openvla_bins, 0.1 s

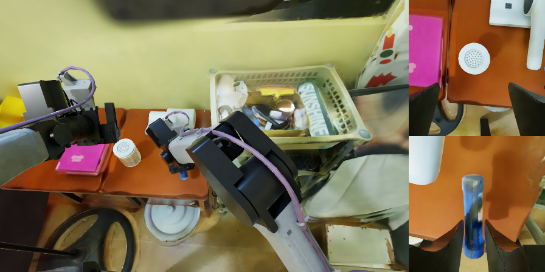R -76 108 727, -6 15 99, 98 -20 9, 25. L -288 -8 594, 0 -21 98, 100 -5 -1, 86. Camera 724, -4 -54 -84

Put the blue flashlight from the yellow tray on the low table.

128 129 130 128 128 128 20 128 128 128 128 128 128 255
